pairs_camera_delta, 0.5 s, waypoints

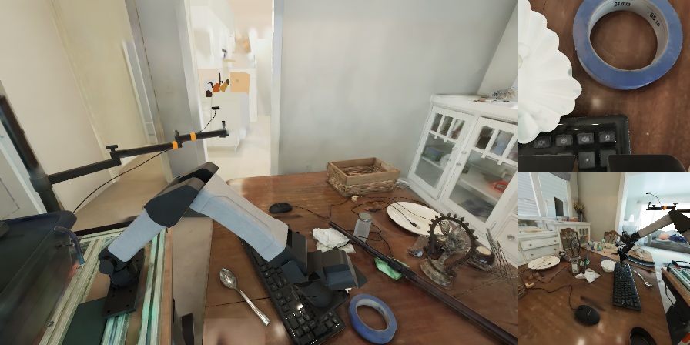R 150 365 521, 50 70 51, 35 38 -86, 0. Camera 609, -1 -89 -45

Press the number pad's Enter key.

position x=-30 y=+7 z=-24 rotation rx=-8.8 ry=+1.0 rz=+9.1
